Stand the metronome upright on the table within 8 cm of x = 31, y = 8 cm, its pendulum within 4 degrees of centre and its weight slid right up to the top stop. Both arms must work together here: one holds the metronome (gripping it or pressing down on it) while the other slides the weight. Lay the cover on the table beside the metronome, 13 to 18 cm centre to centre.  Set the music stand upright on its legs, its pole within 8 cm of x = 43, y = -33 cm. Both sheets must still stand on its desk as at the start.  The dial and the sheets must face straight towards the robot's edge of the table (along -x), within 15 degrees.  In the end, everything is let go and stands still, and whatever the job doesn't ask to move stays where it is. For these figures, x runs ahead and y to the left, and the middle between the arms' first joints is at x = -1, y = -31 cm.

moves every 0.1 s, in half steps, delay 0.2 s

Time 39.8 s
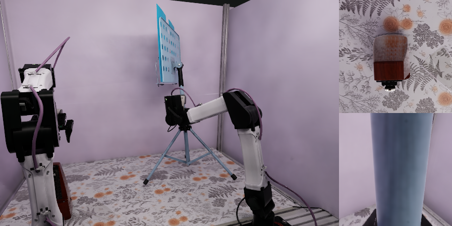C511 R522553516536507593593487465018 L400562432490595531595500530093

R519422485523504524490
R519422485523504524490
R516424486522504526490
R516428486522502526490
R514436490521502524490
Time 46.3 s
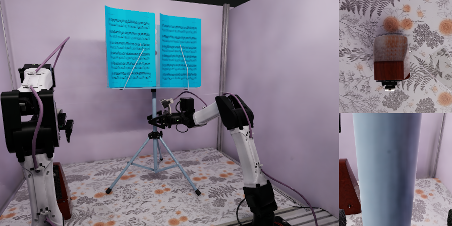C511 R477556492402501481481498598072 L400562432490595531595500530093

R496526501489500492500
R496510497494500497500
R499500496
R498494498
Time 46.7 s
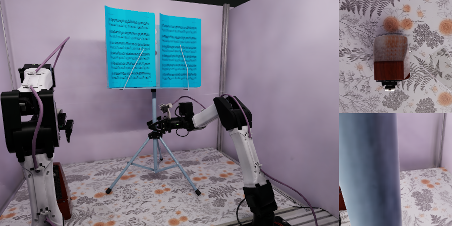C511 R477562493402504480480506598076 L400562432490595531595500530093

R506490501
R514488502
R528482502506506503500
R544478505505508505500
R568466507509512508500
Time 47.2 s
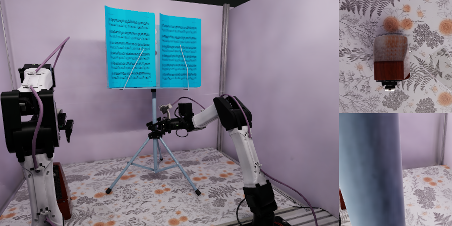C511 R477564492402505480480508598076 L400562432490595531595500530093

R586440508515516510500
R602424506520518513500
R605422503520516513500
R596434497518514511500
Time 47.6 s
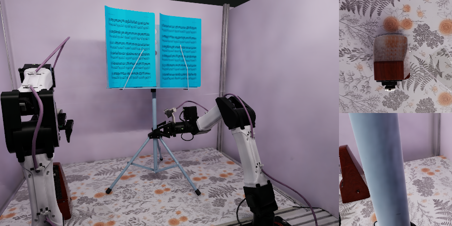C511 R484568493401506485486512598076 L400562432490595531595500530093

R586450495515512508500
R564460494513510506500
R550462494512506504500
R532462493512504504500
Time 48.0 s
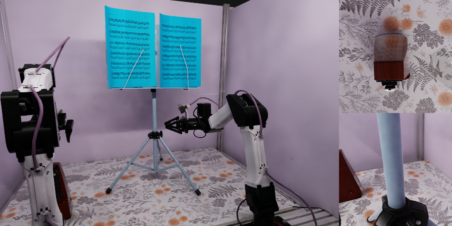C511 R498563494400503494494508600076 L400562432490595531595500530093

R519466493512502504500
R515470492510502504500
R513474494510502504500
R513472496510502504500
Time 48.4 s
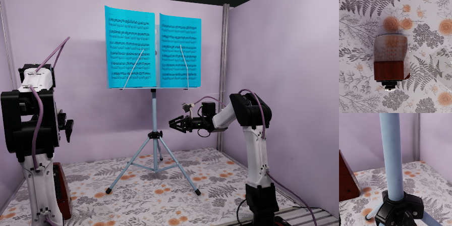C511 R502561494400503496496507600076 L400562432490595531595500530093

R513470496510502504500
R511470496510500504500
R509476497508500503500
R506488501
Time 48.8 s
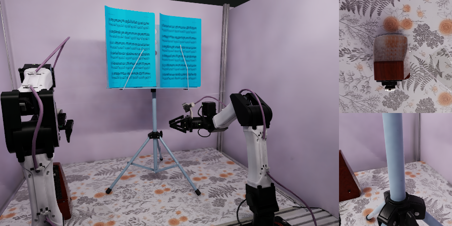C511 R502560493400502495496506600076 L400562432490595531595500530093

hold
hold
R498504502
R498504502
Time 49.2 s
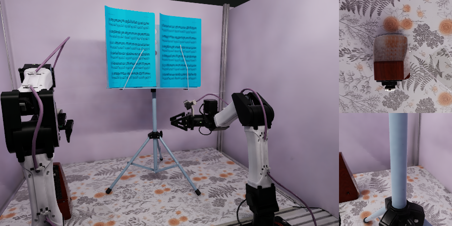C511 R503557493400501496496502600076 L400562432490595531595500530093

R498504502
R500504502
R499504504
R499504504
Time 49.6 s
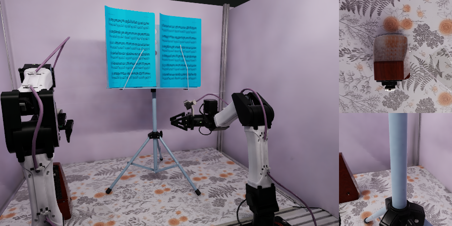C511 R503557493400501495496502600076 L400562432490595531595500530093

R498504502
R498502502
R500504502
R499504504
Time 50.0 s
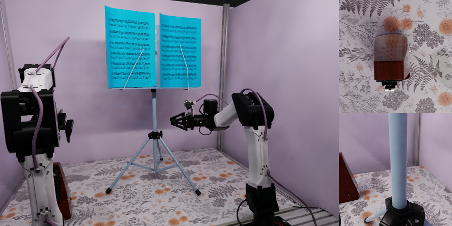C511 R503557493400501495496503600076 L400562432490595531595500530093

R499502504
R500502502
hold
hold
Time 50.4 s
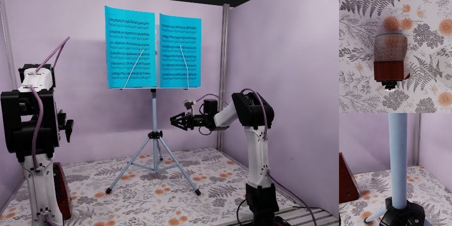C511 R503557493400501495496503600076 L400562432490595531595500530093

hold
hold
hold
hold
